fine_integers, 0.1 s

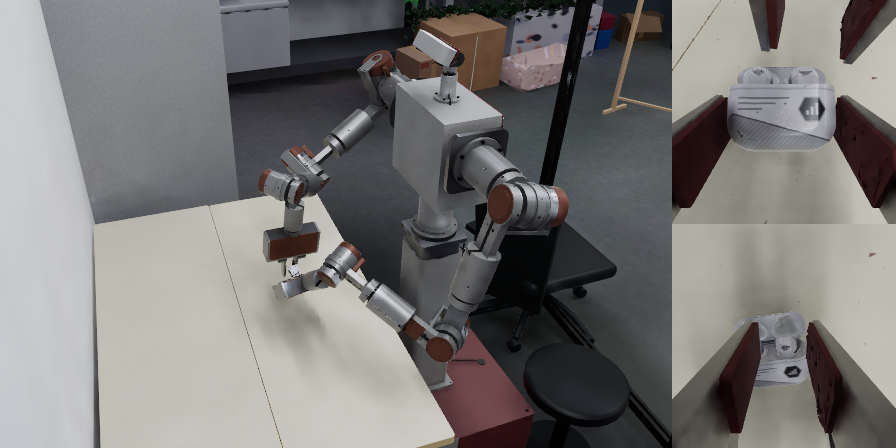R 446 -35 107, 6 -17 -98, -100 -4 -5, 24. L 452 -2 73, 14 -75 -65, -98 -18 1, 53. Camera 827 1413 1290, -28 -78 -56, -94 34 0
44638,-3480,10729,21978,-21151,2437,2406,45240,-174,7338,18876,-15627,8619,5340

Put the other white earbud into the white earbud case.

45267,-4157,10894,22972,-20617,1562,1869,44974,-554,7552,18750,-15636,8627,1273
